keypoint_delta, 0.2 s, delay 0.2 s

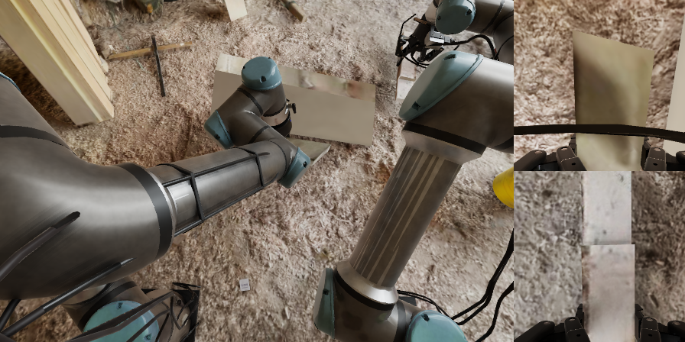R 511 709 700, -1 100 0, -97 -1 26, 50. L 79 710 371, 25 97 -4, 17 0 99, 61. Camera 764, -1 92 39, 100 1 0

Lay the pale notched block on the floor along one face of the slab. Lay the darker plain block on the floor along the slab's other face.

R495500500461499511539500489 L502501500493500460507500539
